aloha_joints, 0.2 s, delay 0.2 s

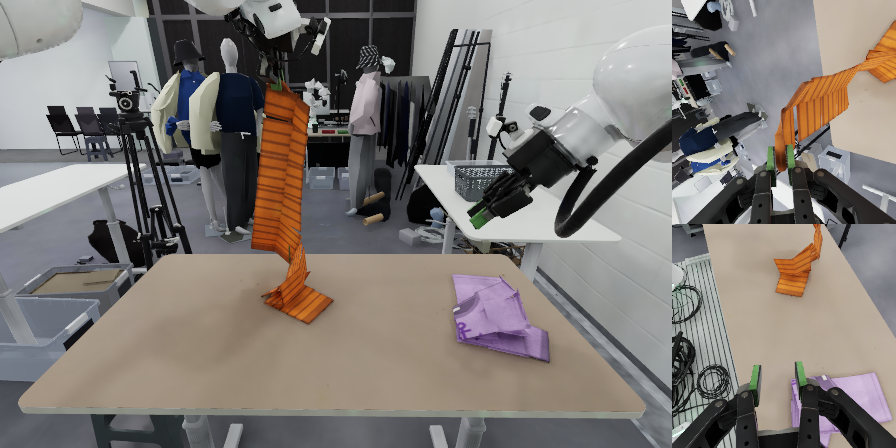R joints 38 -43 -31 -139 18 118 -69, 412 -284 327, 15 63 -76, 97 -26 -2, 37. L joints -26 7 -8 -69 29 112 64, 637 110 562, 70 3 -71, -70 19 -68, 12. Camera -158 -32 563, 92 2 -40, 1 -100 -1
[-0.460, 0.122, -0.132, -1.196, 0.503, 1.955, 1.122, 0.14, 0.662, -0.752, -0.540, -2.426, 0.310, 2.055, -1.196, 0.45]

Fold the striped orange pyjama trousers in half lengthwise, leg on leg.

[-0.460, 0.120, -0.133, -1.197, 0.502, 1.953, 1.123, 0.00, 0.662, -0.752, -0.540, -2.426, 0.310, 2.055, -1.196, 0.44]
